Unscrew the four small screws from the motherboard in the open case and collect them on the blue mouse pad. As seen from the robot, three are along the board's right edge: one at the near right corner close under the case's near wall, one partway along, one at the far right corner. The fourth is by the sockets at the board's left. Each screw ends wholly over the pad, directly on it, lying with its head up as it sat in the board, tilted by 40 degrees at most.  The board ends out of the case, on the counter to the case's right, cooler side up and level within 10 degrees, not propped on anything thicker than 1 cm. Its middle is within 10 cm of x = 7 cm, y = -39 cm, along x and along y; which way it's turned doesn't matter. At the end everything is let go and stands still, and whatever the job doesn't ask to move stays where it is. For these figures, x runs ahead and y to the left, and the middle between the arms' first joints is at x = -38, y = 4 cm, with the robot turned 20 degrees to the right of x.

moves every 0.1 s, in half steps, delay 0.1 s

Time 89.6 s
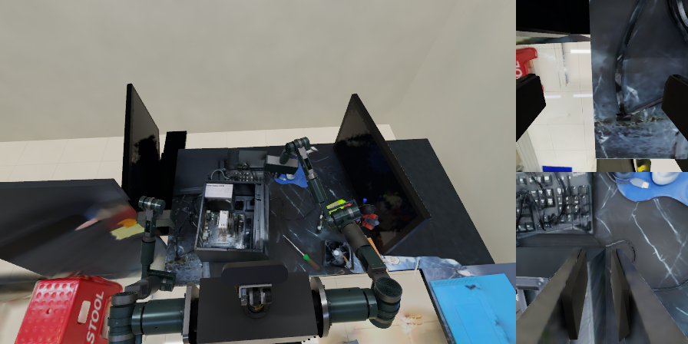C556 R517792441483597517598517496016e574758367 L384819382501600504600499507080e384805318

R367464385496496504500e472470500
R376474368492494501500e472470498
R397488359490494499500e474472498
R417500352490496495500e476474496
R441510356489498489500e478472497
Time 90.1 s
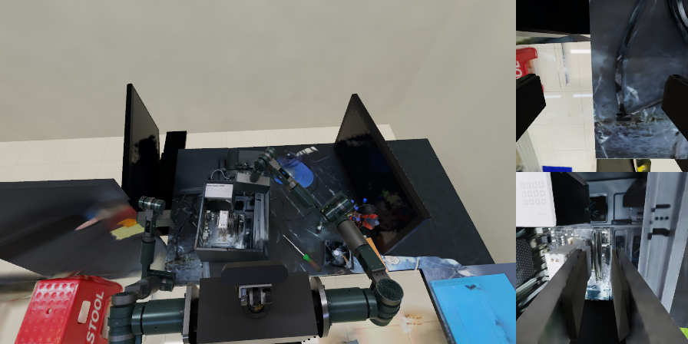C556 R483785407480598509598521497016e567751367 L384819382501600504600499507080e384805318

R462520365489498487500e478472497
R482522381491500485500e482474497
R496524400493502484500e484478497
R503522420495500486500e486482497
R508518442497500490500e492486497
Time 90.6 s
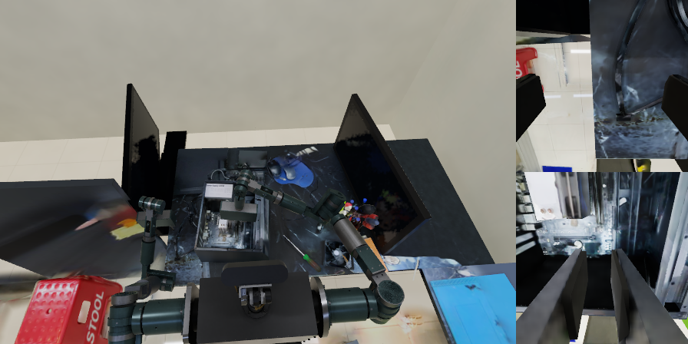C556 R476790374492600499600508495016e562745366 L384819382501600504600499507080e384805318

R506510468498502494500e496492500
R503504490e496496500
hold
hold
hold
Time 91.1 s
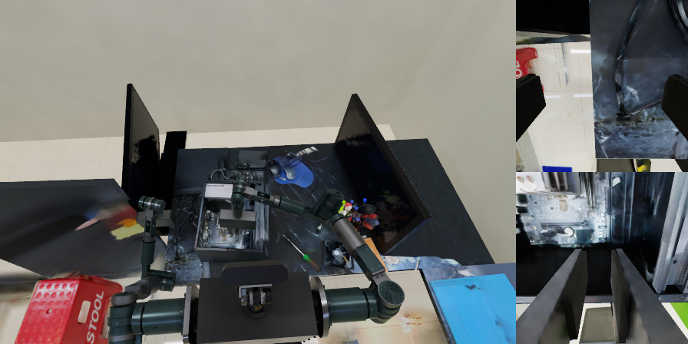C556 R477792368496600497600504494016e561745365 L384819382501600504600499507080e384805318

hold
R492530499e494516496
R476606498498502500500e487556483
R465686486e480598465
R468722464e479616451
R477702448e481604447
R489632455500498498500e487568459
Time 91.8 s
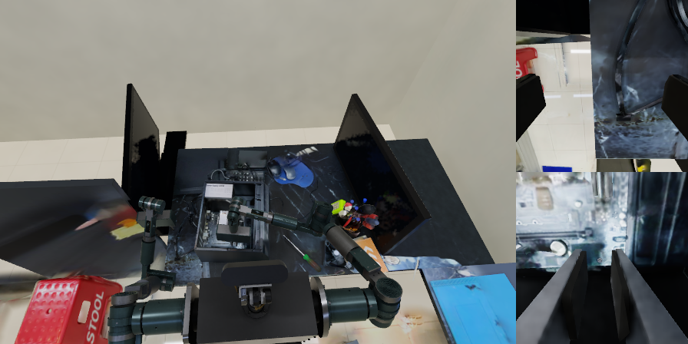C556 R470831365495600498600504493016e558761359 L384819382501600504600499507080e384805318

R498550476e493526482
R498508494
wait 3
R500502498
R502504498
R502504498
R500504500
R500504500
R502506498
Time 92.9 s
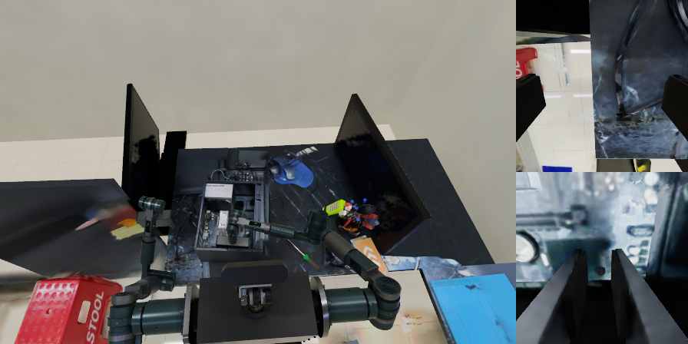C556 R469843360496600498600504494016e556769354 L384819382501600504600499507080e384805318

R502506498
R500504500
R500504500
R500506500
R500506500
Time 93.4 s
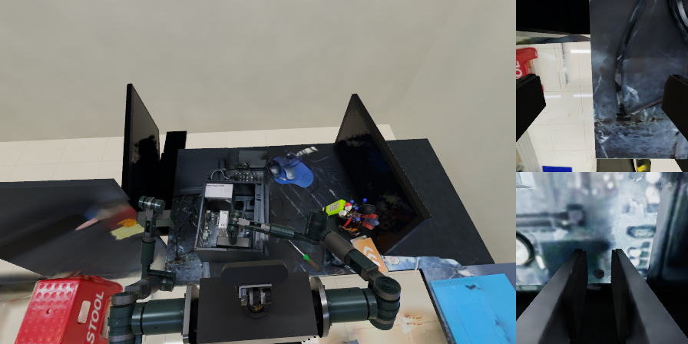C556 R469844360496600498600504494016e556770354 L384819382501600504600499507080e384805318

R500504500e501512492
R500504500e501512492
R500500500
R500500500
R500500498
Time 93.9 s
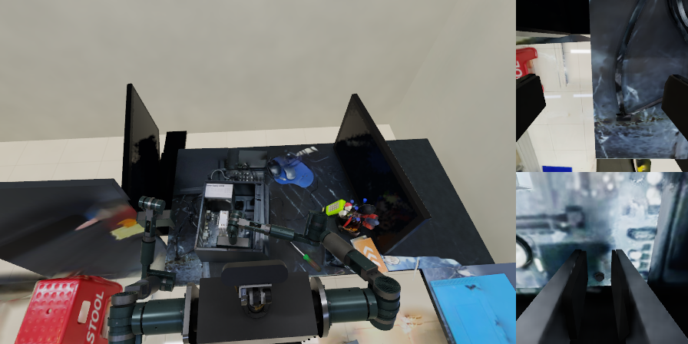C556 R469844360496600498600504494016e556771353 L384819382501600504600499507080e384805318

R500498498
hold
R502500500500512500500
R502500500500524500500
R502500498500526500500
R502500498500526500500
R502500498498514500495
R500500498498502500495
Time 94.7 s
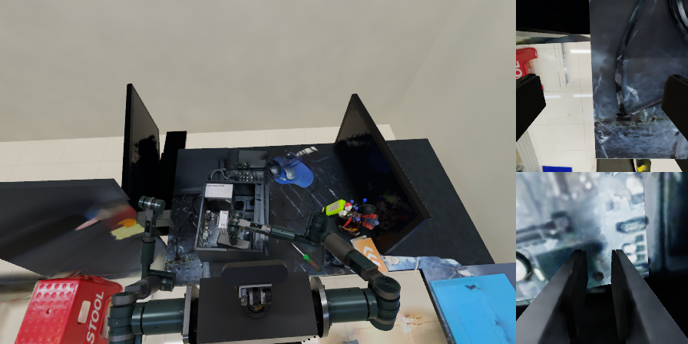C556 R469844360496600499597504474014e557772353 L384819382501600504600499507080e384805318

R500502500500500500493
R500500500500500500493
R500500500500500500495
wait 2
R500500500500486500504
R498500500500472500500
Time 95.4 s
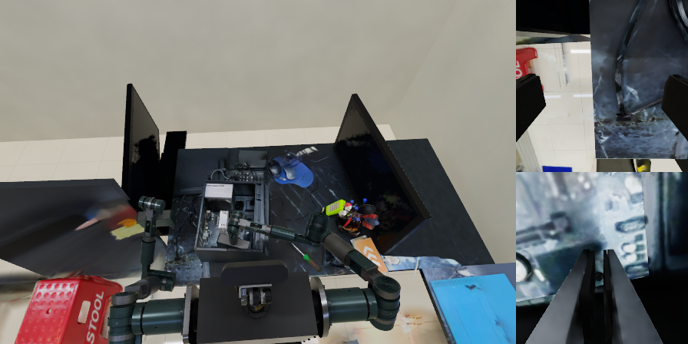C556 R469844360496600499597504476005e557772353 L384819382501600504600499507080e384805318

R498500500500470500500
R498500500500470500500
R498500502500468500500
R498500502502468500500
R500500500502482500514
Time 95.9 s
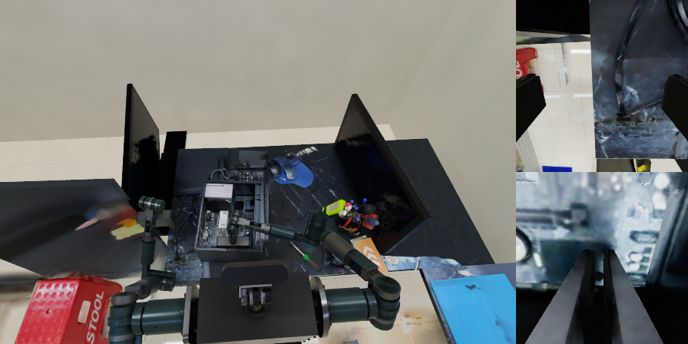C556 R469844360496600497600504505005e556771353 L384819382501600504600499507080e384805318

R500500500500496500509
hold
hold
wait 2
R502500500500514500500
R502500500500528500500
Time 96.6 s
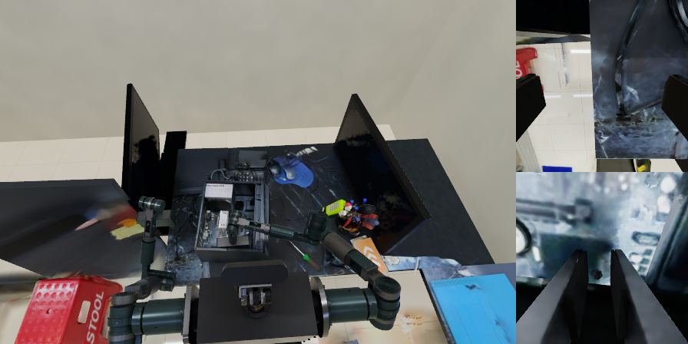C556 R469844360496600497600504508015e556770353 L384819382501600504600499507080e384805318

R502500500500532500500
R502502500500532500500
R502500498500530500500
R502500498500530500500
R502502498498518500495e501514492
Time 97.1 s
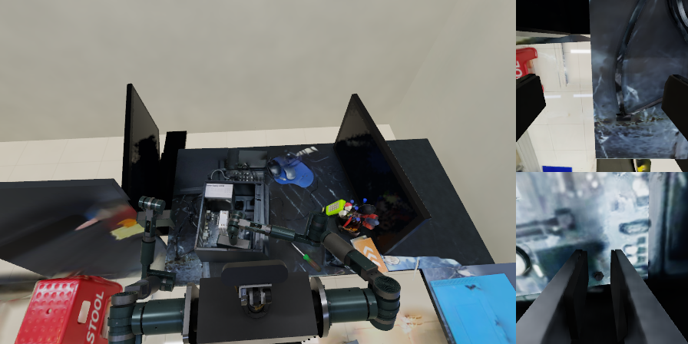C556 R469844360496600499597504478015e557772353 L384819382501600504600499507080e384805318

R500500498498504500495e498510494
R498500498500500500494
R500500500500500500494
R500500500500500500495
hold
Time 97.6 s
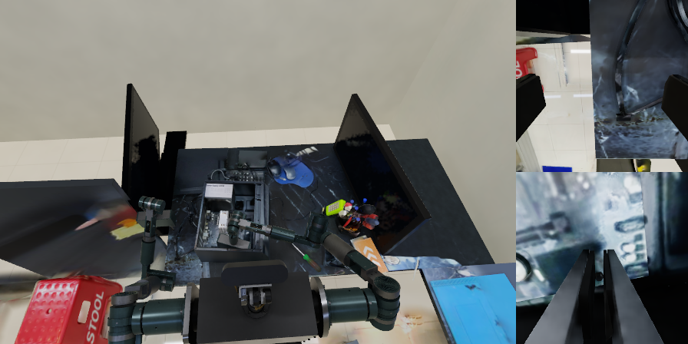C556 R469844360496600499596504473005e557773352 L384819382501600504600499507080e384805318

hold
R500500500500486500504
R498500500500472500500
R498500502500470500500
R498500502500470500500
R498500500500468500500
R498500500500468500500
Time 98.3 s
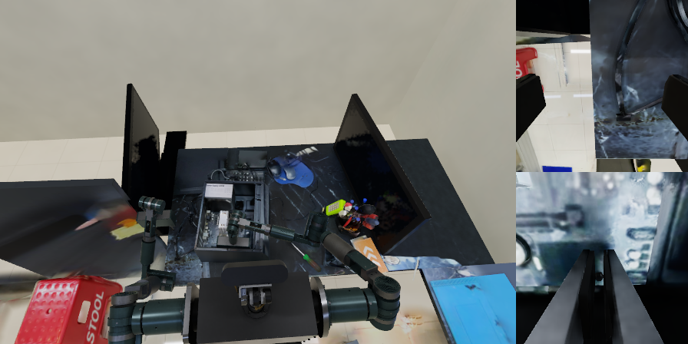C556 R469844360496600498600504498005e556772352 L384819382501600504600499507080e384805318

R500500502500482500514
R500500502502496500509
hold
hold
hold
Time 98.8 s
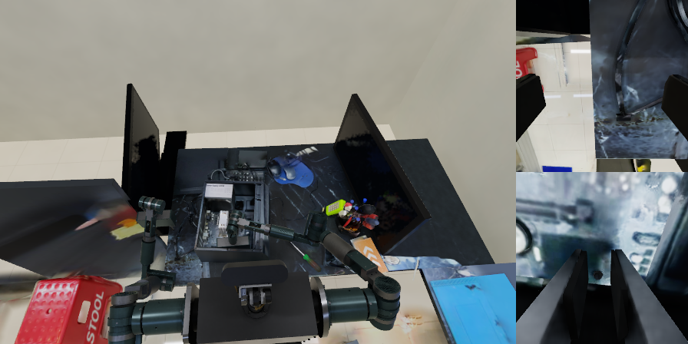C556 R469844360496600497599504510015e556771353 L384819382501600504600499507080e384805318

hold
R502500500500514500500
R502500500500528500500
R502500500500530500500
R502500498500530500500
R502500498500532500500
R502500498498532500500
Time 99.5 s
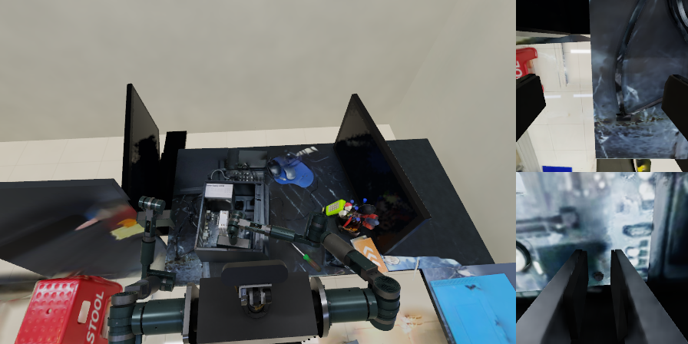C556 R469844360496600499599504484015e557772352 L384819382501600504600499507080e384805318

R502500498498516500495
R500500500500502500495
R500500500500500500494
R500500500500500500494
R500500500500500500495
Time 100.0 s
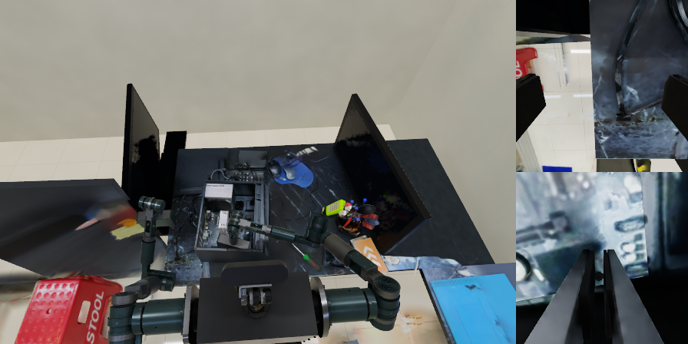C556 R469844360496600499596504473005e557773352 L384819382501600504600499507080e384805318

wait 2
R498500500500486500504
R498500500500472500500
R498500502500470500500
R498500502500470500500
R498500500502468500500
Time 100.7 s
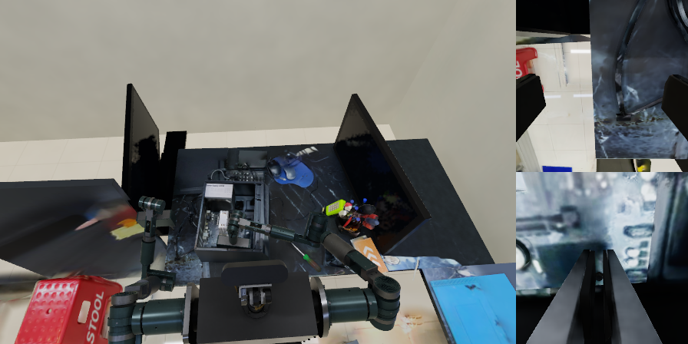C556 R469844360496600498600504492005e557772352 L384819382501600504600499507080e384805318

R498500500502468500500
R500500500500482500514
R500500500500498500509
hold
hold
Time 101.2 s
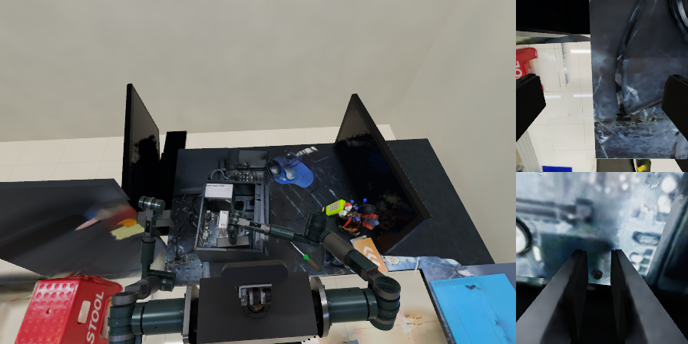C556 R469844360496600497599504510015e556771353 L384819382501600504600499507080e384805318

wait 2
R502500500500514500500
R502500500500528500500
R502500500500530500500
R502500500500530500500
R502502498498530500500e501516490
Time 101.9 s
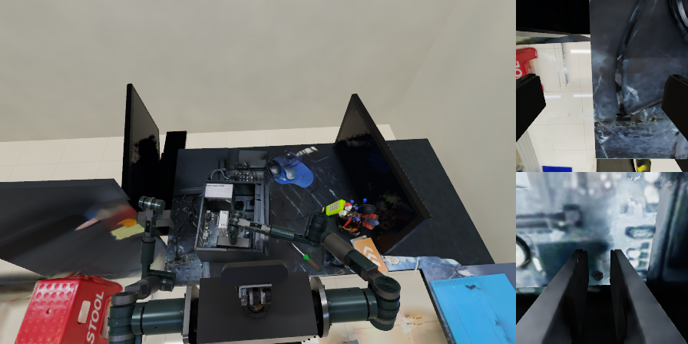C556 R469844360496600499599504490014e557772352 L384819382501600504600499507080e384805318

R502500498498530500500e501516490
R500500498500518500495
R500500498500504500495
R500500498500500500494
R500500500500500500495
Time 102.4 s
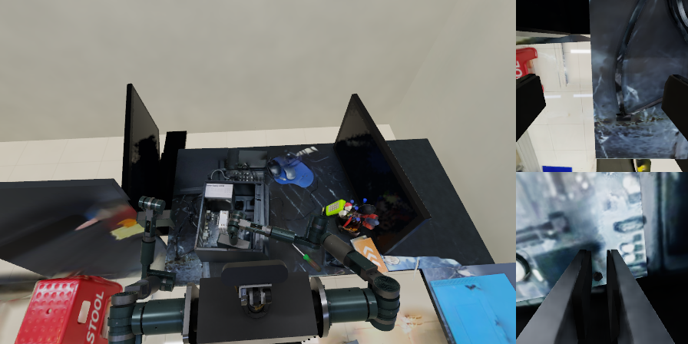C556 R470844360496600499596504474007e557774351 L384819382501600504600499507080e384805318

hold
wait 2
R498500500500486500504
R498500500500472500500
R498500500500468500500
R498500502500468500500
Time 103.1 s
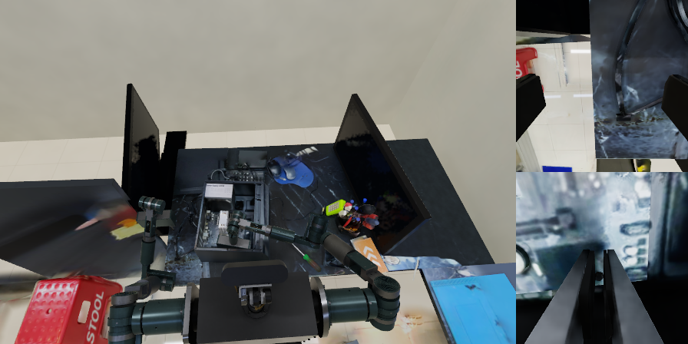C556 R469844360496600498599504487005e557774352 L384819382501600504600499507080e384805318

R498500502500470500500
R498500500500470500500
R500500500500482500500
hold
hold
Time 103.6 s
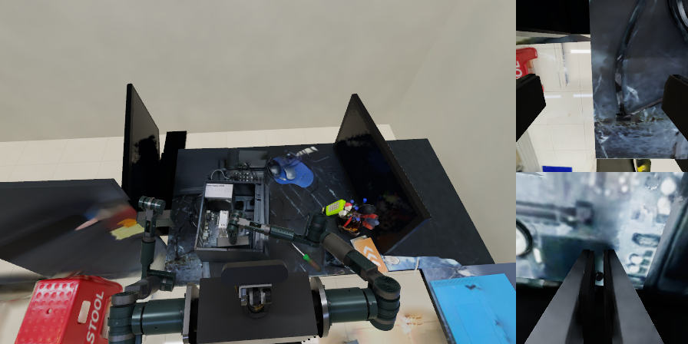C556 R469844360496600497599504509005e556772352 L384819382501600504600499507080e384805318

hold
R500500502
R500498504
R500498504
hold
R502496502500506500500
R502492504500512500500
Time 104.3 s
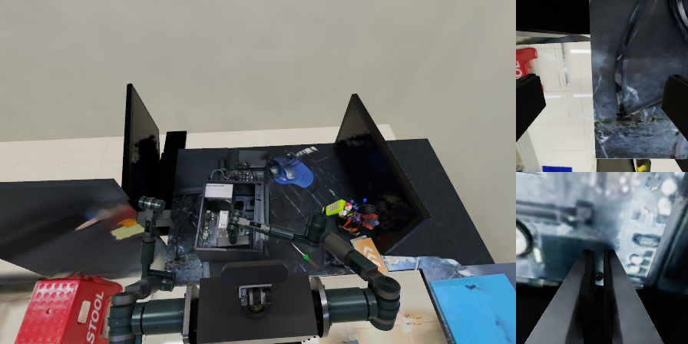C556 R469844360496600497600504509005e556772352 L384819382501600504600499507080e384805318

R500494502500508500500
hold
hold
hold
R500490502500508500500
R502480500500516500500
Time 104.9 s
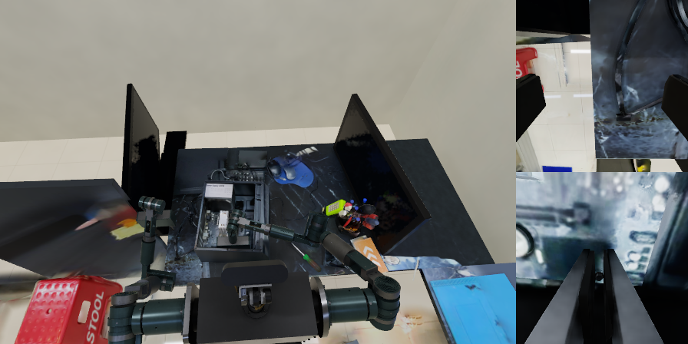C556 R469843360496600497600504504005e556771353 L384819382501600504600499507080e384805318

R502446504500514500500
R501414510500510500500
R501404516
R503406518
R501404518
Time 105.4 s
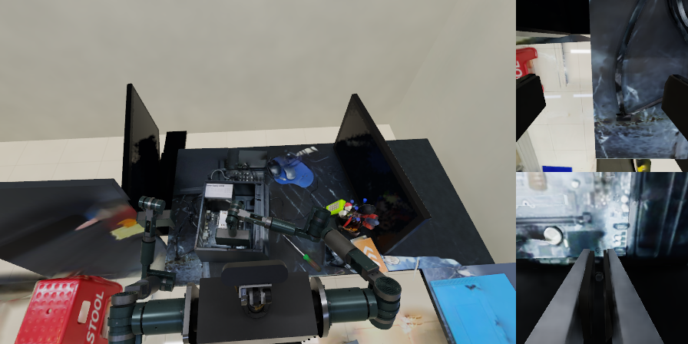C556 R470825362496600497600503494005e556765356 L384819382501600504600499507080e384805318

R501404518
R503404518
R505406520504500500500
R522418537514496501500e518438527
R537428550524490500500e538440534
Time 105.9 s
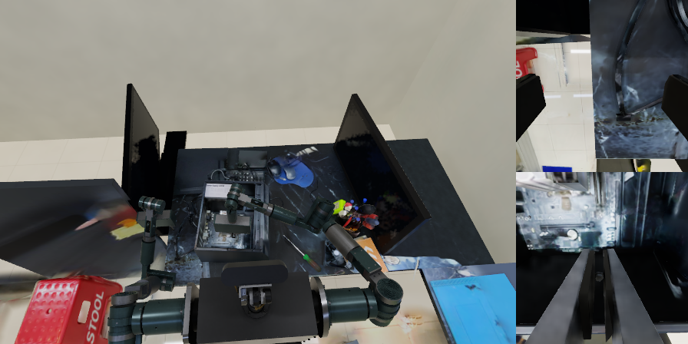C556 R472799367496600499600504495005e555753361 L384819382501600504600499507080e384805318

R541444551524492498500
R534460540520494499500
R524476528514494501500
R517484517510496501500
R507492508
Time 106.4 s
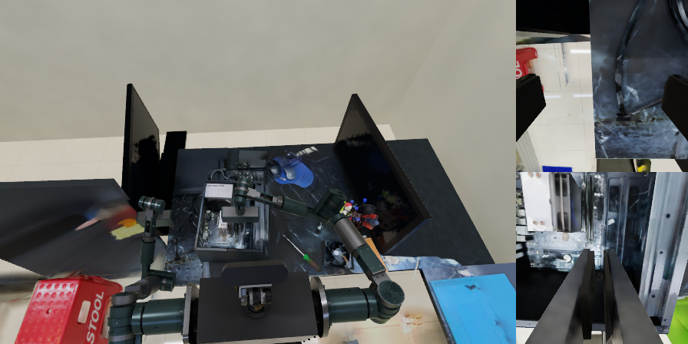C556 R480788378496599517600504502005e563743366 L384819382501600504600499507080e384805318

Re502488502
Re502490502
hold
hold
hold
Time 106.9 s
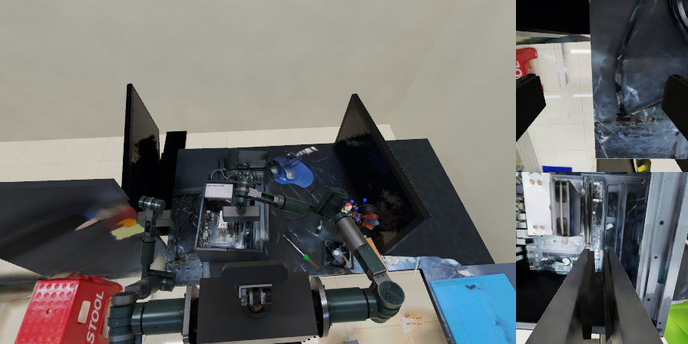C556 R481787378496598518600504503005e564742367 L384819382501600504600499507080e384805318

R498498504e500500500
R493496520500500504500e502504500
R485494539499498510500e508512501
R480490559499498516500e510516501
R483490579501498518500e514522501
R490490602503498520500e514526501
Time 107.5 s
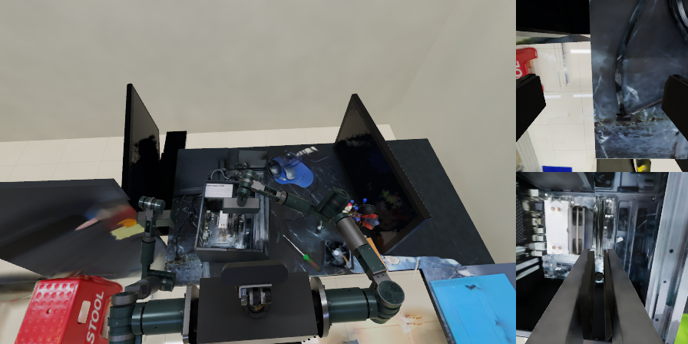C556 R477785389487597519599512505005e566744367 L384819382501600504600499507080e384805318

R499494618503500520500e516530501
R515500635507502520500e518532499
R537510649509502519500e522536499
R560524656509504513500e524536500
R582540656511506509500e524536498
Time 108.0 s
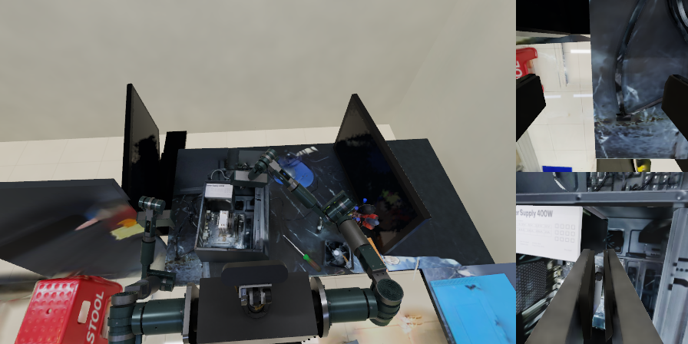C556 R482785426470592526595529507005e571753367 L384819382501600504600499507080e384805318

R605556651512504505500e528538496
R627574640512504499500e528538496
R642588625510506495500e530538494
R652602606509504491500e528536494
R657610582507502486500e531536492
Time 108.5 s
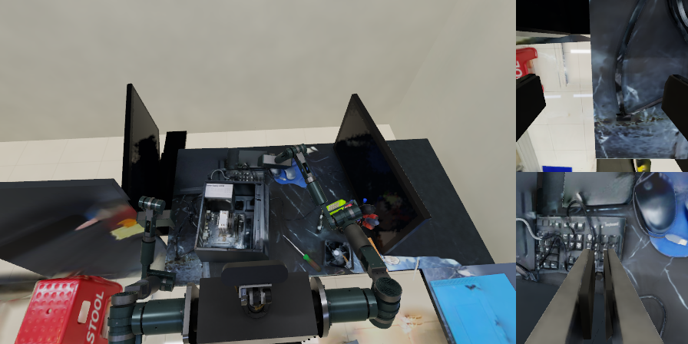C556 R514803465472588538596527508005e578762366 L384819382501600504600499507080e384805318

R660614562505500484500e531532492
R654612542501498484500e527530492
R641608525499498484500e524524494
R623598512499498484500e524522494
R604584501499496486500e521522491
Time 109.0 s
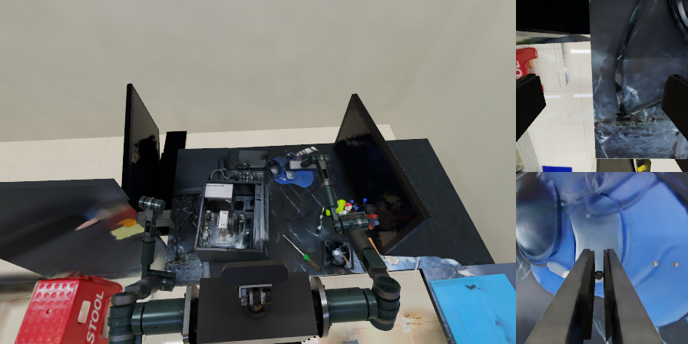C556 R555833478485590541599512511005e585770364 L384819382501600504600499507080e384805318

R584568495499496490500e516518493
R561550494499498492500e512512495
R532528496e506504498
R510510497e502500500
hold
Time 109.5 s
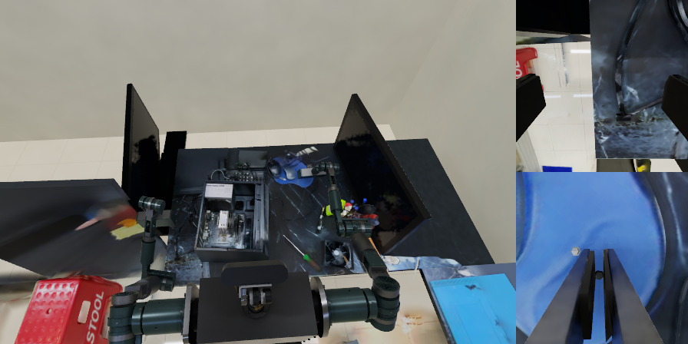C556 R572847477491591540599504513005e589774363 L384819382501600504600499507080e384805318

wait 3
R500502500
R502504498
R500502498
R500504498
R500506498
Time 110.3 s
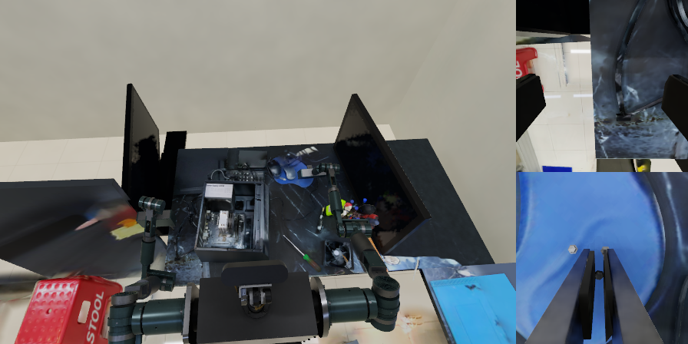C556 R572847477491591540599504513005e589775362 L384819382501600504600499507080e384805318

R500506498
R500504496
R500500500
R500500500
hold
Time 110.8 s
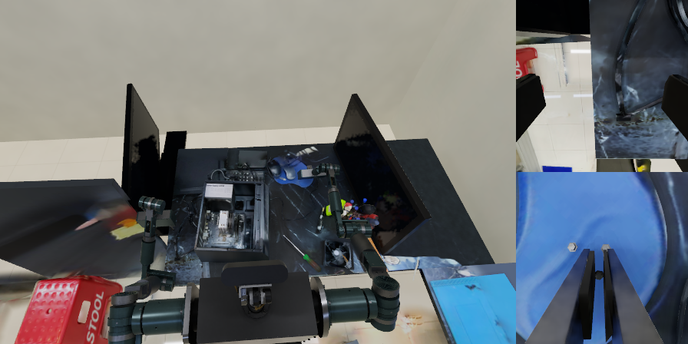C556 R572848477491591540599504513005e589775362 L384819382501600504600499507080e384805318

hold
hold
hold
R500500500500500500514
R500498500500500500510
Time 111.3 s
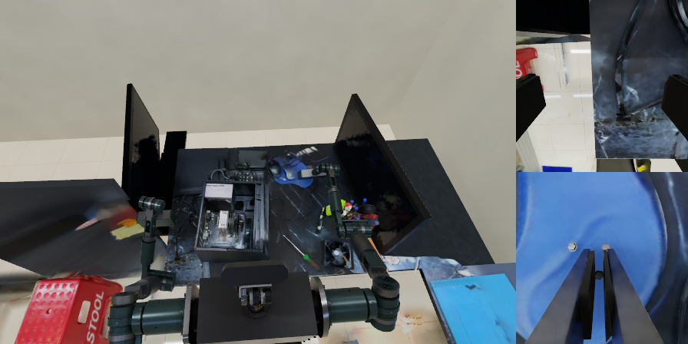C556 R572848477491591540599504513010e589776362 L384819382501600504600499507080e384805318

hold
R500498500
R500494500
R500494500
R500474496
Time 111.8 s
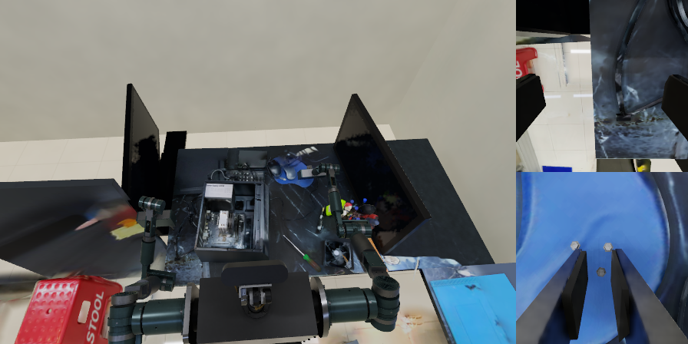C556 R572847476491591540599504513016e589776362 L384819382501600504600499507080e384805318

R503456492
R491432485502492498500
R480418475502486498500
R462418470502478496500
R452428467503470492500
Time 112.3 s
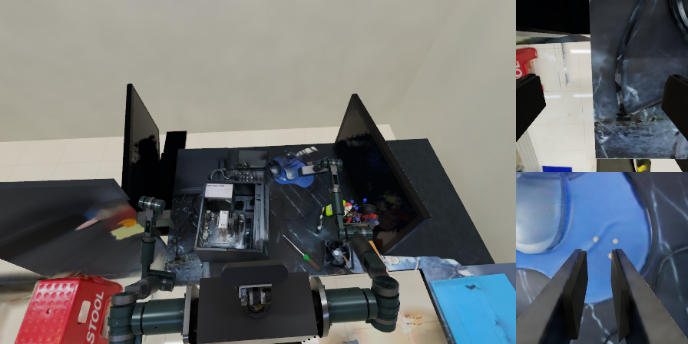C556 R569832472489591540598503520016e591779360 L384819382501600504600499507080e384805318

R448428465503468492500
R446426465502468494500
R446426467504468494500
R448428465502468494500
R446426465502468494500
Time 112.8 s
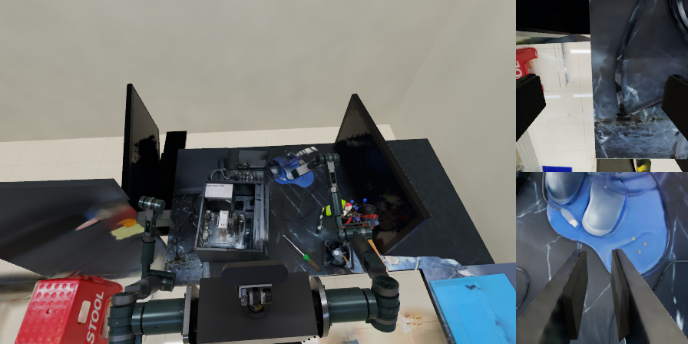C556 R555813461483592536587497549016e590779359 L384819382501600504600499507080e384805318

R446424467502468494500
R446426465502468494500
R448426463502468494500
R456438471502472494500
R465450478502478496500
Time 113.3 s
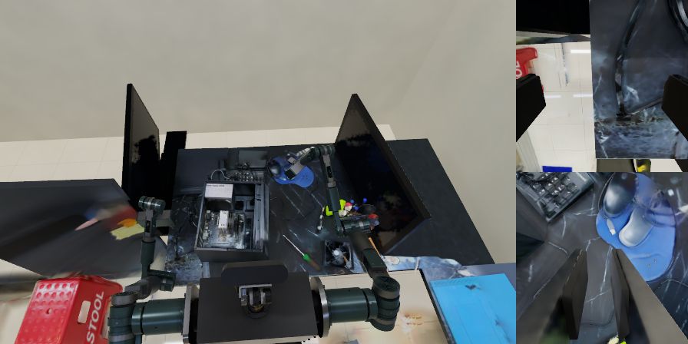C556 R541794452478592531568492573016e587773363 L384819382501600504600499507080e384805318

R475466484502486498500
R483478489502492498500
R492488494
R498496500
hold
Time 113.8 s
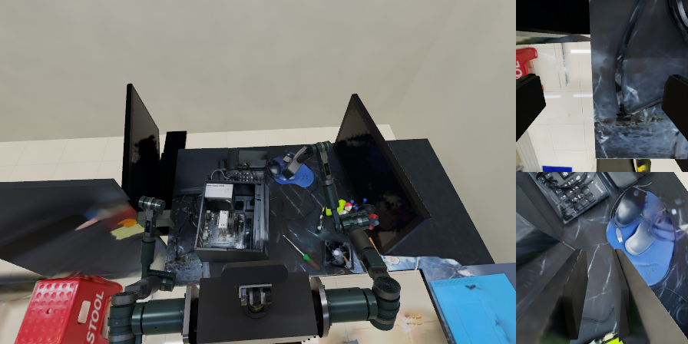C556 R536787448476592530560489579016e585770364 L384819382501600504600499507080e384805319

hold
L510480507500506500460
L521462511500514502460
L535436522502522502460
L544416529504528502472
